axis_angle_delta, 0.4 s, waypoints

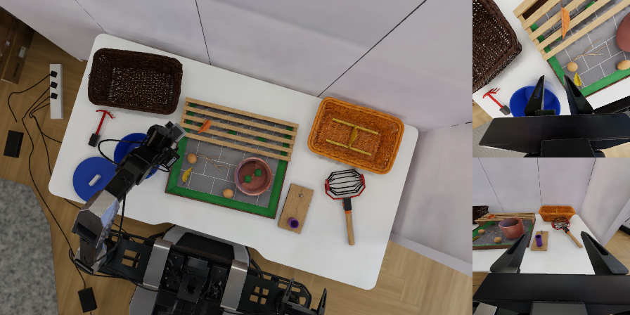R 119 -340 207, 100 -5 0, -5 -100 1, 98. L 423 183 147, 36 -15 -92, -50 -87 -5, 38. Camera 395 -37 1415, 3 1 -100, 27 -96 0

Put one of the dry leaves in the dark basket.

left position: 7.2 -6.6 -0.7; rotation: -0.77 -0.62 -0.17 8.1; gripper: 4.0
